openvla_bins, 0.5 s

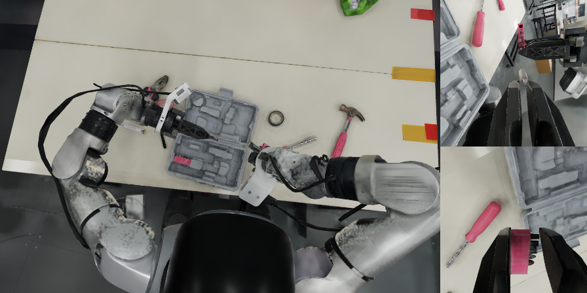R 86 30 644, -17 -2 98, -85 -50 -16, 23. L -31 -26 620, 90 34 28, 24 16 -96, 4. Camera 755, 1 -21 -98

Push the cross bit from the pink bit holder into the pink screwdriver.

168 136 138 111 135 171 0 128 129 128 127 128 129 0
